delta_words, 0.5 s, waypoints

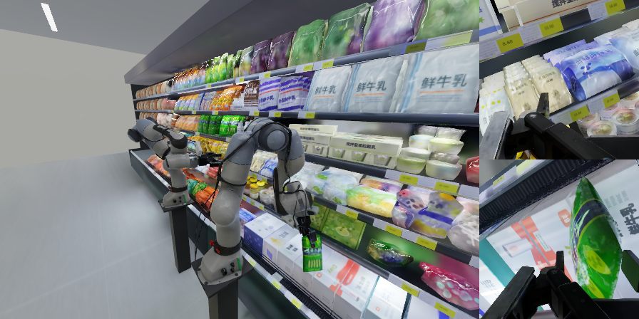R 380 693 782, 27 93 -24, -16 29 94, 58. L -105 308 1104, 93 3 36, 34 26 -90, 88. Camera 993, 0 27 96, 100 0 0

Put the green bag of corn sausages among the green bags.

R right 6 down 4 away 5 tipaway 0 close 58 L up 1 near 1 tipaway 0 close 1
